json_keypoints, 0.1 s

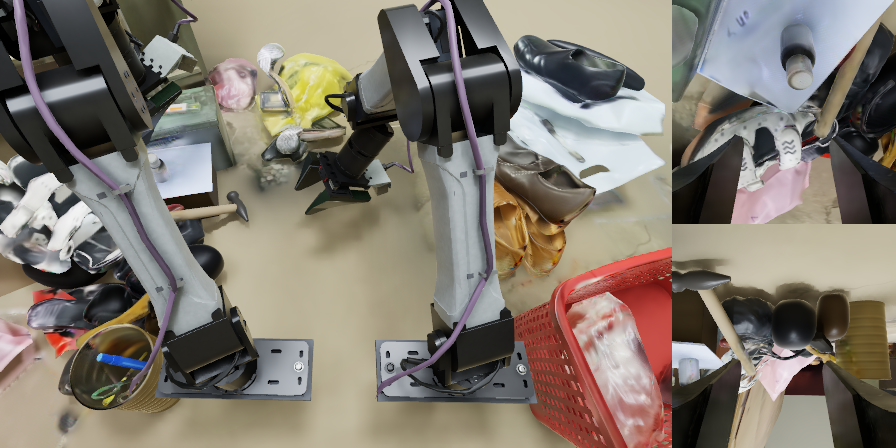R 315 70 141, -21 51 -83, -93 -37 0, 56. L 371 363 268, 11 9 -99, -61 -78 -14, 59. Camera -85 3 743, 49 2 -87, 1 -100 -1
{"right": {"points": [339.8, 8.1, 241.2, 350.3, 83.9, 141.2, 279.5, 55.8, 141.5]}, "left": {"points": [357.5, 352.6, 386.4, 346.7, 332.0, 262.2, 395.3, 393.9, 273.1]}}

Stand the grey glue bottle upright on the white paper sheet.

{"right": {"points": [339.7, 8.1, 241.3, 350.0, 83.8, 141.2, 279.2, 55.8, 141.7]}, "left": {"points": [351.8, 349.2, 404.3, 341.6, 328.3, 279.9, 390.6, 390.6, 291.2]}}
